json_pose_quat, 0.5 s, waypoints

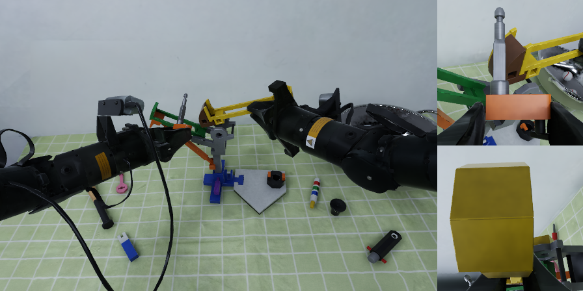R 412 -40 237, 78 58 -24, -9 -27 -96, 9. L 377 108 223, 66 -71 -25, -59 -69 41, 40. Camera 13 14 547, 71 4 -70, 0 -100 -7
{"right": {"position": [0.412, -0.040, 0.237], "rotation": [0.527, -0.729, 0.295, -0.321], "gripper": 0.009}, "left": {"position": [0.377, 0.108, 0.223], "rotation": [0.363, 0.776, -0.152, 0.494], "gripper": 0.040}}

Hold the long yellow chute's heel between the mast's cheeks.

{"right": {"position": [0.411, -0.039, 0.245], "rotation": [0.542, -0.717, 0.287, -0.330], "gripper": 0.000}, "left": {"position": [0.374, 0.104, 0.228], "rotation": [0.368, 0.771, -0.159, 0.495], "gripper": 0.000}}
